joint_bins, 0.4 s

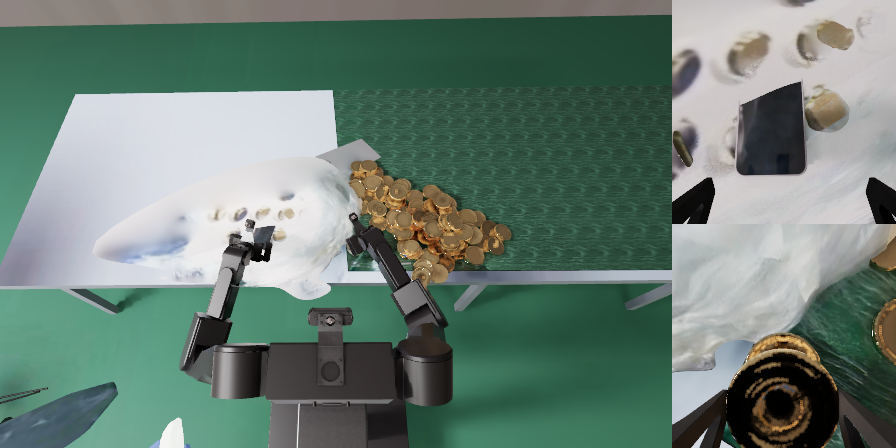R joints -31 12 33 -78 -26 3 72, 519 -84 78, 38 23 -90, 52 -85 0, 72. L joints 14 -31 -10 103 35 1 -68, 469 277 168, 64 -18 -75, -26 -97 1, 99. Camera -116 -24 1392, 47 2 -88, 0 -100 -2

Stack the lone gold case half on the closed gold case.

125 125 130 149 130 133 113 80 128 128 128 128 128 128 128 255
